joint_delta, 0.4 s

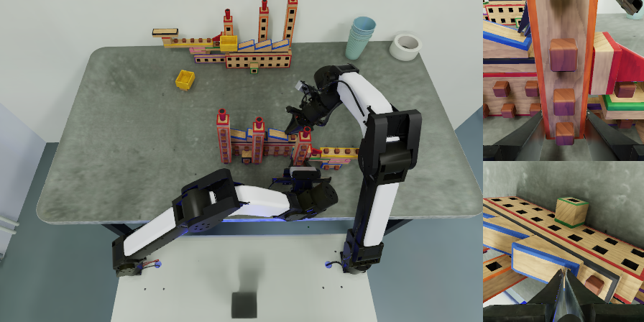R joints 8 115 95 -70 -39 -3, 365 -144 106, -12 61 -78, 13 -77 -63, 0. L joints -75 141 94 7 -70 -37, 295 -176 47, 97 -2 -26, -2 -100 -1, 31. Camera -125 -9 823, 48 1 -88, -1 -100 -1

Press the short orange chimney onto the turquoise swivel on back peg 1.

R502518495501558501500 L509504506506497509469
